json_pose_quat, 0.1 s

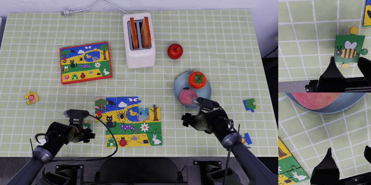R 206 -247 47, 0 -1 -100, -33 -94 1, 67. L 172 241 40, -3 0 -100, -10 -99 1, 49. Camera 149 -3 848, 25 -1 -97, -2 -100 0
{"right": {"position": [0.206, -0.247, 0.047], "rotation": [0.006, 0.986, -0.169, -0.001], "gripper": 0.067}, "left": {"position": [0.172, 0.241, 0.040], "rotation": [0.002, 0.999, -0.052, -0.013], "gripper": 0.049}}

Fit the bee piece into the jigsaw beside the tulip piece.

{"right": {"position": [0.179, -0.320, 0.044], "rotation": [0.004, 0.948, -0.319, -0.003]}, "left": {"position": [0.175, 0.186, 0.038], "rotation": [0.003, 1.000, 0.012, -0.002], "gripper": 0.043}}
